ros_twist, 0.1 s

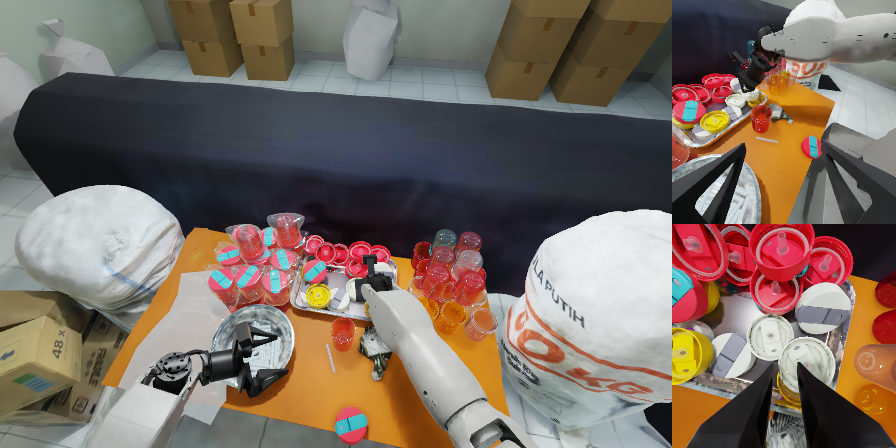R 639 -40 94, 48 3 -88, 8 -100 1, 28. L 387 196 254, 30 -87 -38, -90 -39 19, 89. Base. Camera 158 60 965, 66 1 -75, 0 -100 0

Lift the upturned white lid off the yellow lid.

right_twist: {linear: {x: 0.008, y: -0.004, z: -0.017}, angular: {x: 0.00, y: -0.05, z: -0.02}}
right_gripper: {position: 0.028}
left_twist: {linear: {x: 0.000, y: 0.000, z: 0.000}, angular: {x: 0.00, y: 0.00, z: 0.00}}
left_gripper: {position: 0.089}
cmd_vel: {linear: {x: 0.000, y: 0.000}, angular: {z: 0.00}}
